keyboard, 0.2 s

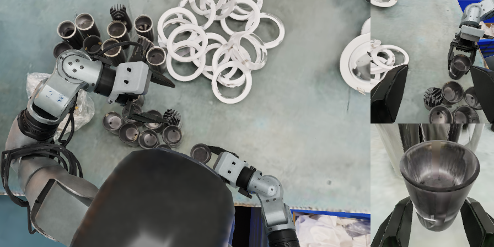R 41 707 66, -81 38 44, 48 1 88, 43. L -37 531 153, 86 48 -19, -21 -1 -98, 65. Camera 734, 0 98 21, 100 0 0

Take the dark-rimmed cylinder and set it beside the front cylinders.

R> f1 s1 z25
